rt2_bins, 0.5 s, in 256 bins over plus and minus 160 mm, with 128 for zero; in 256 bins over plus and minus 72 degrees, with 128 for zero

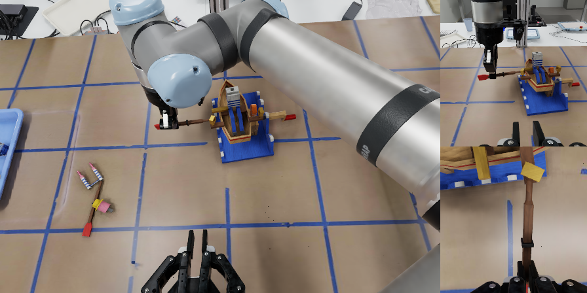R 545 122 142, -8 3 -100, -100 -1 8, 8. L 259 38 282, 87 1 -50, 1 -100 0, 18. Camera 226 -16 698, 41 4 -91, -2 -100 -5

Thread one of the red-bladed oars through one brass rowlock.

0 132 127 128 128 128 122 255 128 128 128 128 128 128 203
